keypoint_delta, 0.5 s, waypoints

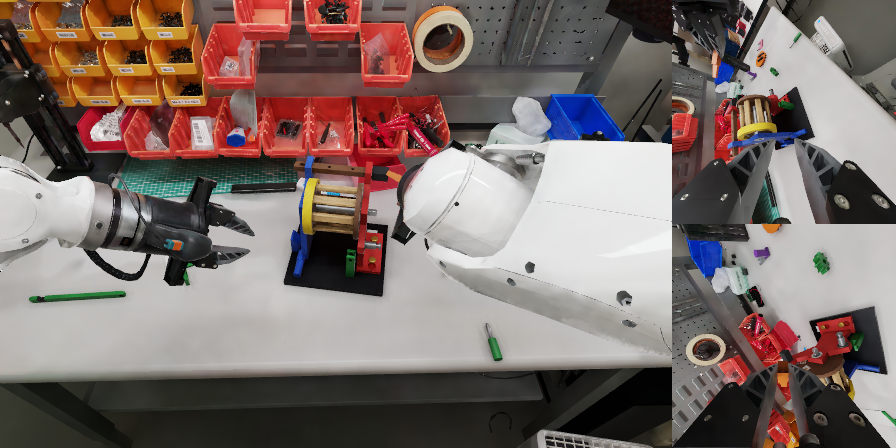R 116 410 449, 4 62 78, -51 69 -52, 11. L -138 459 381, 64 68 36, -35 68 -64, 22. Camera 672, 0 74 67, 100 0 0

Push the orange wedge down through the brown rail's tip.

R494484504498510494501490510 L444480495452531489471536495
